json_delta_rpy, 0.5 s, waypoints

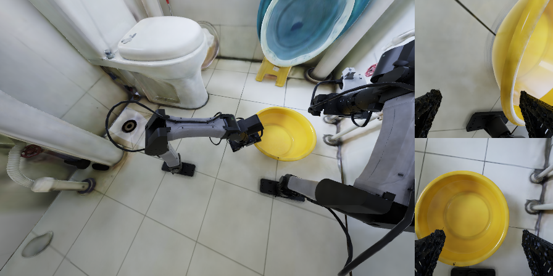R 270 -320 305, 46 1 -89, 3 -100 0, 94. L 175 -84 115, 18 -39 -90, 40 -81 43, 93. Camera -92 -2 709, 40 20 -89, 22 -97 -12

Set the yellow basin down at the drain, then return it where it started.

{"right": {"position": {"x": 0.6, "y": 1.0, "z": 0.1}, "rotation": {"roll": 0.4, "pitch": -0.3, "yaw": -0.3}}, "left": {"position": {"x": -5.1, "y": 28.4, "z": 71.0}, "rotation": {"roll": -5.2, "pitch": -2.6, "yaw": 2.8}, "grip": 1.00}}
